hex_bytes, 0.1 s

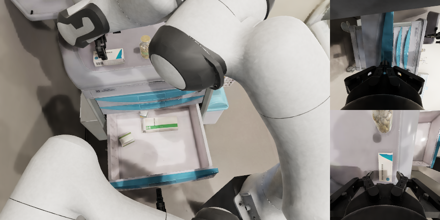R -228 698 627, -3 100 9, 13 10 -99, 72. L -25 1067 168, -13 17 98, -1 -99 17, 1. Camera 769, 0 88 47, 100 0 0

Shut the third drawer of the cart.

8438F675D7F680A7F4270800814865800800800FFF
